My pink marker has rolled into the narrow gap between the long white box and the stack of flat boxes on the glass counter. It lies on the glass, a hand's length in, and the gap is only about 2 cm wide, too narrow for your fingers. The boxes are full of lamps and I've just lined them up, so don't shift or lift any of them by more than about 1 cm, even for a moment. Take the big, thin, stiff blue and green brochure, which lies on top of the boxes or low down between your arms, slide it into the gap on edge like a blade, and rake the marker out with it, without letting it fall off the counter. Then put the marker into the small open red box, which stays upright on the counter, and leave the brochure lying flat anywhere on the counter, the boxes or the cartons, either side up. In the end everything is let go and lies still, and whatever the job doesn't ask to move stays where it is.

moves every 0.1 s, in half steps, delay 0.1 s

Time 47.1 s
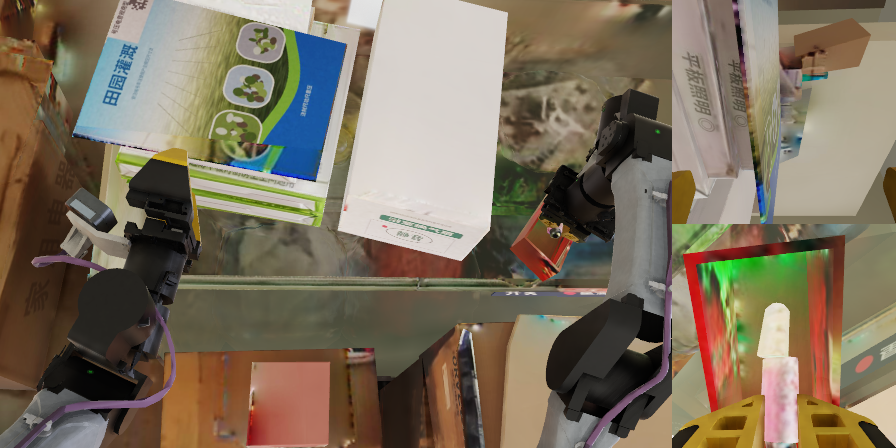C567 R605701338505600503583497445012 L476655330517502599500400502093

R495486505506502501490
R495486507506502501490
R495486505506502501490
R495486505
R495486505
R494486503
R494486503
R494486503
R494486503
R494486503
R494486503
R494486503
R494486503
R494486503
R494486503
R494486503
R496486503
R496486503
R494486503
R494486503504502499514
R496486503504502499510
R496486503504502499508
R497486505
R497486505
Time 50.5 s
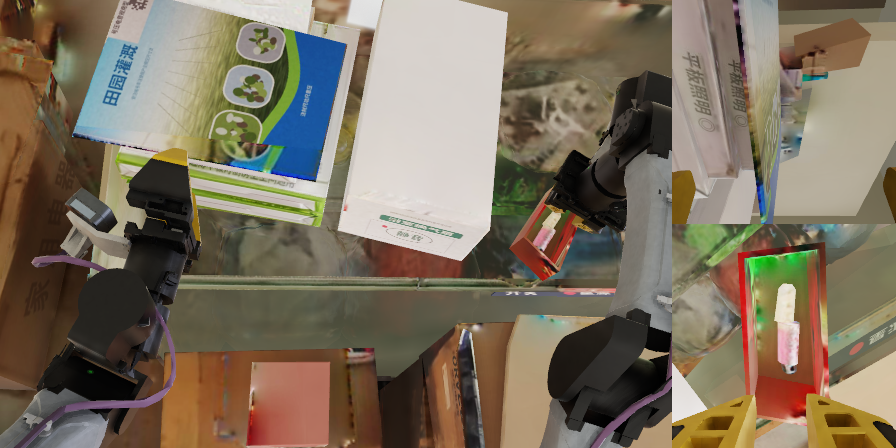C567 R601687334506600506584498445022 L476655330517502599500400502093

R502436500520502488500
R512474510512504490500
R515506503503504493500
R512510498499504494500
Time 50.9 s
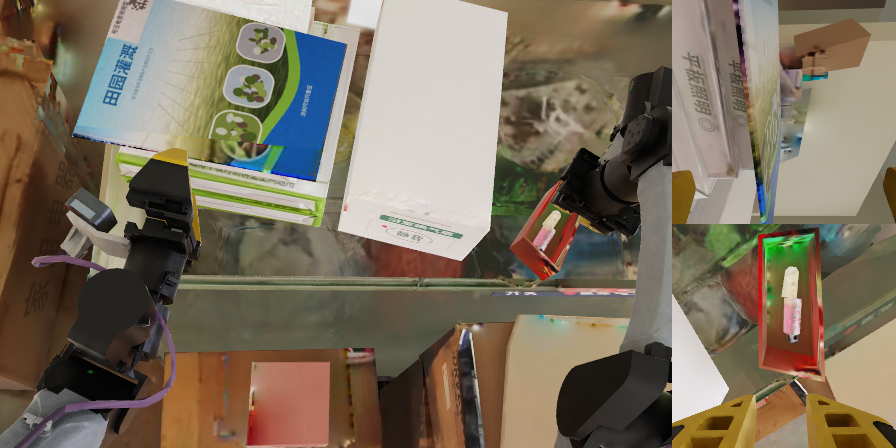C567 R600678334509598515584501446022 L476655330517502599500400502093

R512506500499504494500
R514504499501504494500
R514502499501504494500
R512504500499504494500
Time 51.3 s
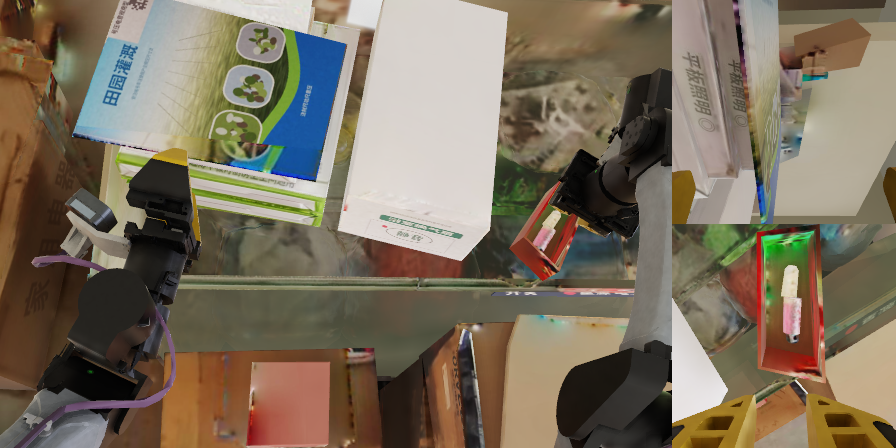C567 R600679334509598515584501446022 L476655330517502599500400502093

R512502498499504494500
R512502498499504494500
R512502498499504494500
R514502497499504494500
R514502497499504494500
R512502498499502494500
R512502498499502494500
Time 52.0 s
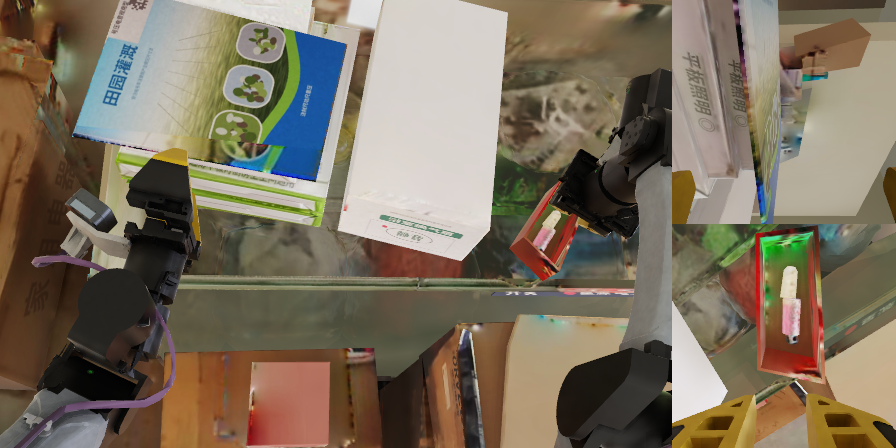C567 R600679334509598515584500445022 L476655330517502599500400502093

R512502498499502494500
R510502498
R510502498
R510502498
R510502498
R510502498
R508502499
R508502499
R506502499
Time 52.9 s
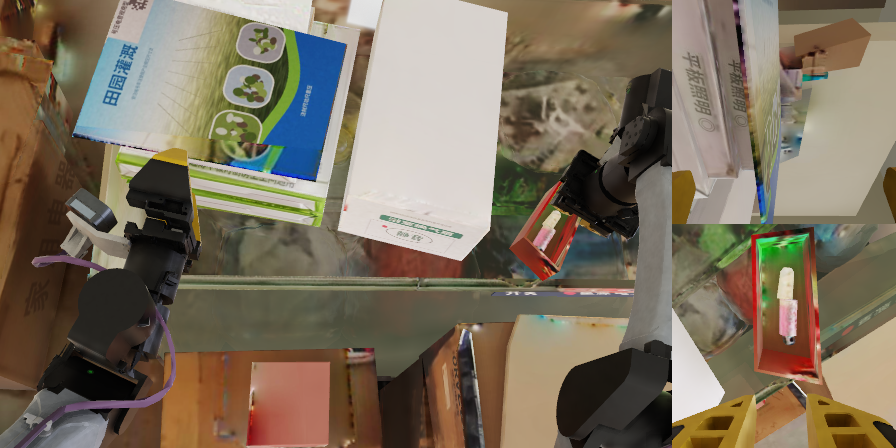C567 R600679334510598515583500445022 L476655330517502599500400502093

R506502499
R504502499
hold
hold
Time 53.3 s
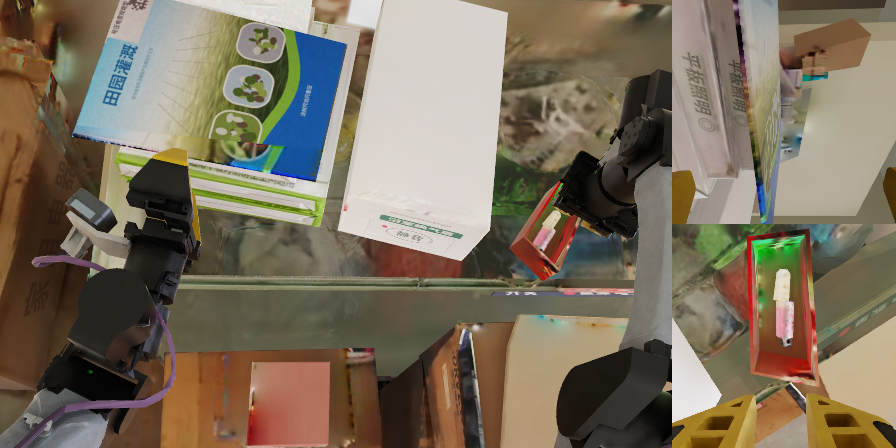C567 R601679334512598514583498445022 L476655330517502599500400502093

hold
hold
hold
hold
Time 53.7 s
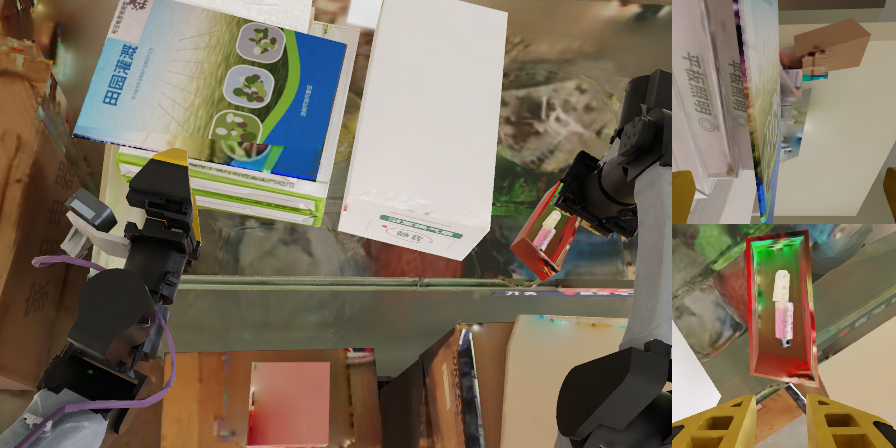C567 R601679334512598514583498444022 L476655330517502599500400502093

hold
hold
hold
hold
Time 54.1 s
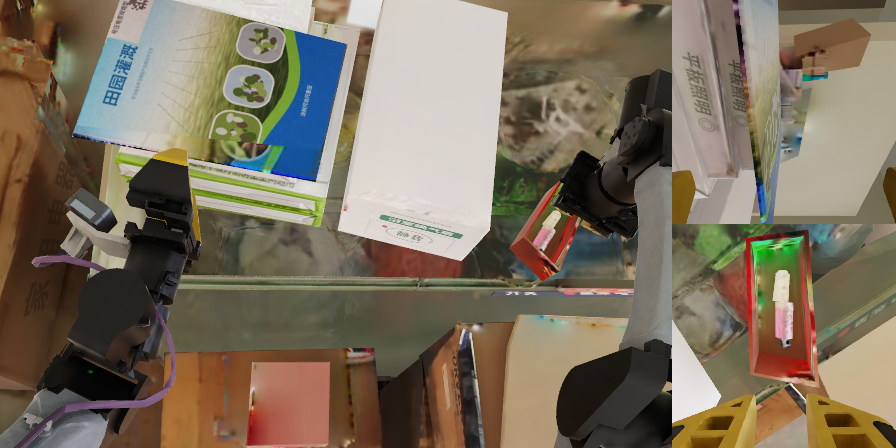C567 R601679334512598514583498444022 L476655330517502599500400502093

hold
hold
hold
hold
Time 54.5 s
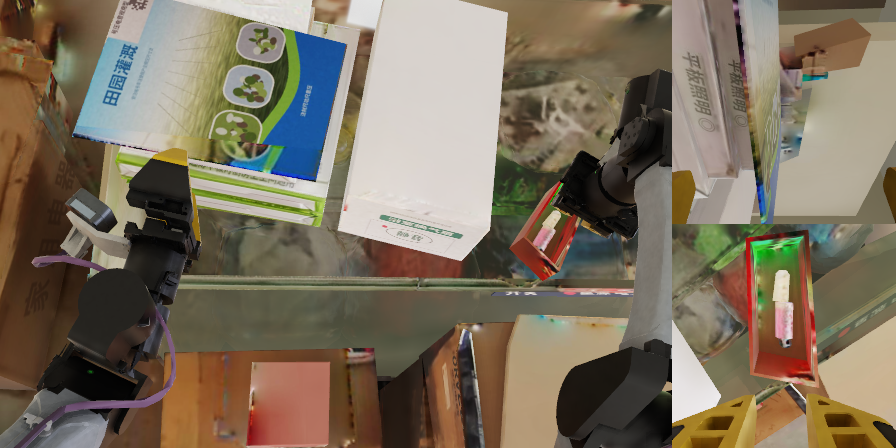C567 R601679334512598514583498444022 L476655330517502599500400502093

done
